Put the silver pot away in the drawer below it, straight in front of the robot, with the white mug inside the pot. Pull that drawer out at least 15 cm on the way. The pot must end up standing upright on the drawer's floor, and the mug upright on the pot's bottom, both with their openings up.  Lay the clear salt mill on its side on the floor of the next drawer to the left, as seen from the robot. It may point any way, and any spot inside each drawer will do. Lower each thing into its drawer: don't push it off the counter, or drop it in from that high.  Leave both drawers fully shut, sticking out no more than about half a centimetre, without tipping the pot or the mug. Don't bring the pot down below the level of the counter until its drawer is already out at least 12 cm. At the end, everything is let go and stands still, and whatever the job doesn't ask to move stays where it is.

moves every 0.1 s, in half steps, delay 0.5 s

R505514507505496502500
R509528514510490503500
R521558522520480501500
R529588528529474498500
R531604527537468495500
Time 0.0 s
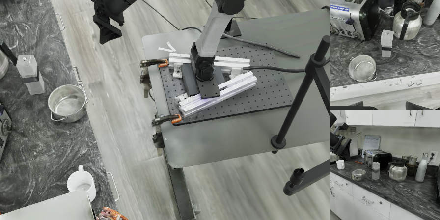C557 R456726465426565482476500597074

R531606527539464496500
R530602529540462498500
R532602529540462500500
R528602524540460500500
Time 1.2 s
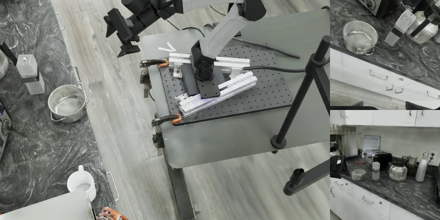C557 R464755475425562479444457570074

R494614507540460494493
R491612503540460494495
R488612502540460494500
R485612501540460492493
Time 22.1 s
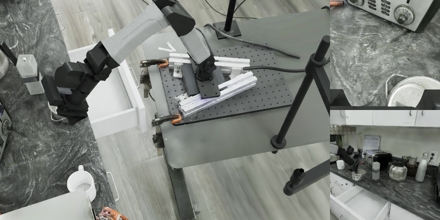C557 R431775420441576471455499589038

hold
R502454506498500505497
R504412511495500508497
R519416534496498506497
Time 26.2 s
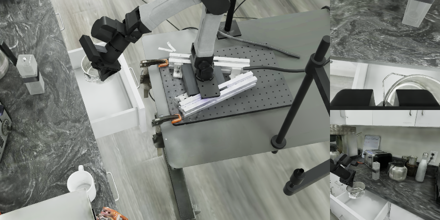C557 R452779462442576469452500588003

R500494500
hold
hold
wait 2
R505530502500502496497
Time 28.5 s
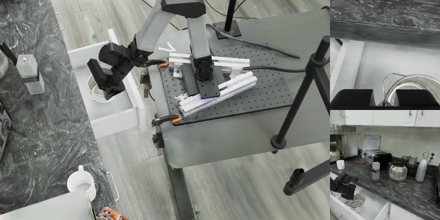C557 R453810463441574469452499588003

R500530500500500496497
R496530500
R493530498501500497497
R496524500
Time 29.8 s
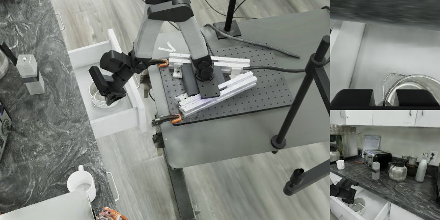C557 R453818463442575469452499588003

R496498500
hold
hold
hold
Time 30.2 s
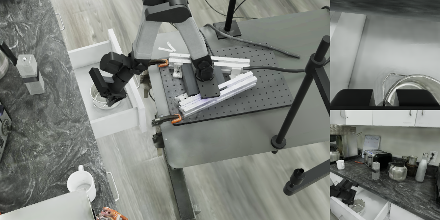C557 R453819463443576469452500588003

R500500500500500500530
R500500500500500500530
R500500500500500500524
hold
R504502500
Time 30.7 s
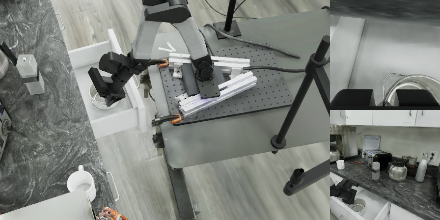C557 R453819463442575469452500588006

R504502500
R504502500
R486464497500500504500
R469428492497500510500
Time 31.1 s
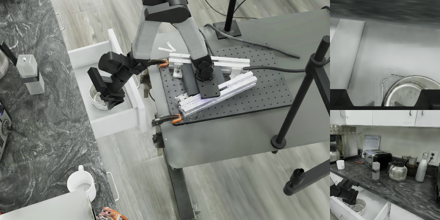C557 R452819463442575469452499588034

R468394493498500511500
R468370493497500516500
R482356498499502513500
R496350501497502510500
R496342501497498510500
R492336501496494512500
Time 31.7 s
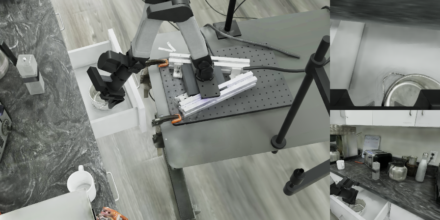C557 R451813462443576469452500588034

R495340476497484514500
R504346454494478513500
R508370424493478511500
R510388398493480509500
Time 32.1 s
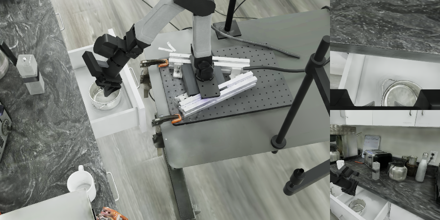C557 R452792463443576469452500588034

R513418395493484505500
R511438409494492500500
R510454422497496497500
R509462426499498496500
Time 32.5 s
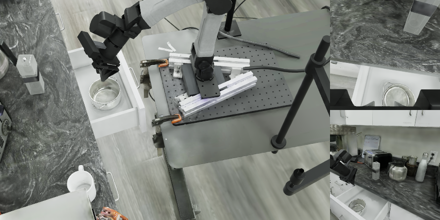C557 R452769458442574465446498584034

R509462426499498496500
R507458427497498499500
R505468449
R507474449497500499500
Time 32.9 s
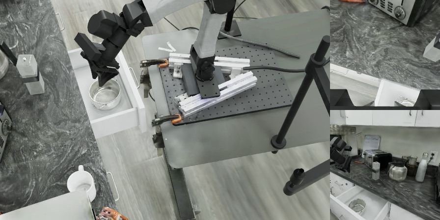C557 R454756439446571455436499576034

R508476442499500496500
R508472424497496497500
R507478444
R507482444497498499500
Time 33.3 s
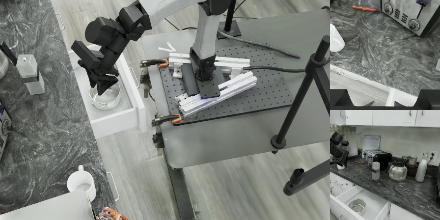C557 R454750429447570452432499574034

R509484437499498498500
R511484419499496498500
R510490441
R508494442499498498504
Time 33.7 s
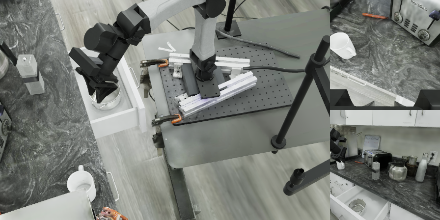C557 R455745418449569449429500571034

R506496436499498498500
R510496417499494498500
R512502440
R510506441499498496500
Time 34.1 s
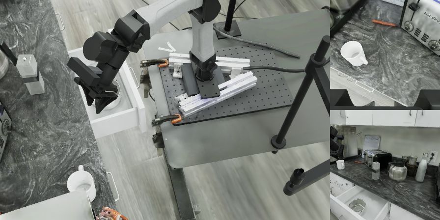C557 R457743407451569446426500567034

R508508435499498498500
R508510418499496498500
R511512438
R512514440500496496505
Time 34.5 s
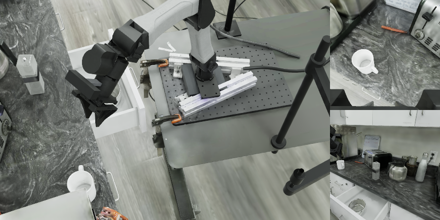C557 R458742394453568444423500564037

R511512436499496498505
R511512419497492499500
R516516434499494496500
R507524438500494496500
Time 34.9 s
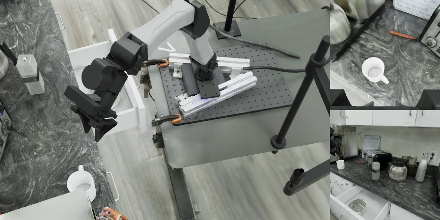C557 R458743383456568441420500561038

R498526441
R494526438499498498500
R502526454
R504532471502500495508
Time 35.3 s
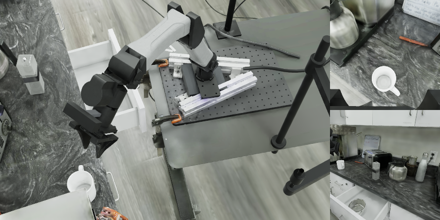C557 R459744371458567438418500557042

R500532483502500495508
R498534488
R498534490
R499534492
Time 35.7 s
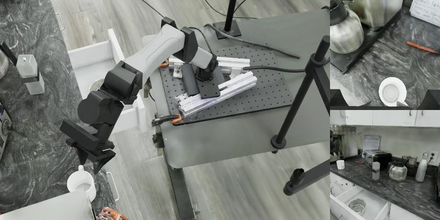C557 R458748363459566437416501555044

R502542495504502494500
R506552498508502493500
R503554497508502493500
R503556497508502493500
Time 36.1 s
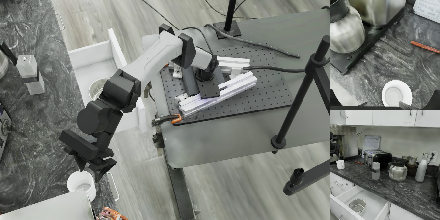C557 R457749361459565436416501555050

R504554499508502493500
R507550502508502493500
R507542502508502493500
R507538502508502493500
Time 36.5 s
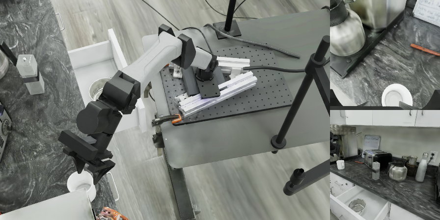C557 R456750360459565436416501555050

R507536502506502493500
R507534502506502493500
R508528504506502493500
R507520502505502496500
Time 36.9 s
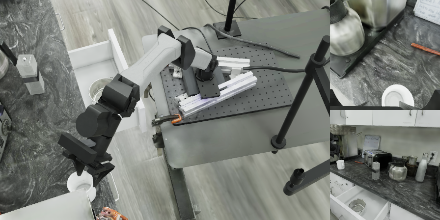C557 R456752359459565436416501555050

R505514502
R504508500
R503506501
R501504502
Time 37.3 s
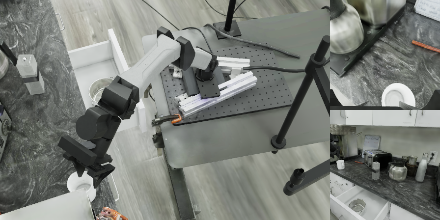C557 R456755360460567437417501555050

hold
hold
hold
R493510488498498501500
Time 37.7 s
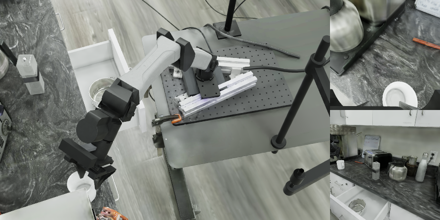C557 R457756360460568438417501556050

R487520475496498501500
R487530477
R489522481496498501500
R493508488
R497506491
